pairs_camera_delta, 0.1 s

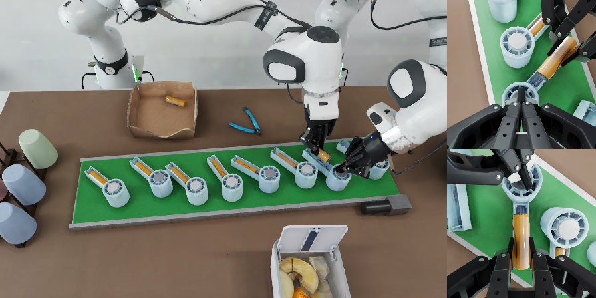R 267 -1 977, 15 72 67, -75 53 -40, 21. L 323 55 942, -46 47 75, 14 -80 59, 0. Camera 880, 2 -59 -80

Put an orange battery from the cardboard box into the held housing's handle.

R: position x=+8 y=+7 z=+0 rotation rx=-1.5 ry=+1.0 rz=+1.1 grip=-21 | L: position x=+0 y=+2 z=+8 rotation rx=+0.0 ry=-0.1 rz=-0.1 grip=-1
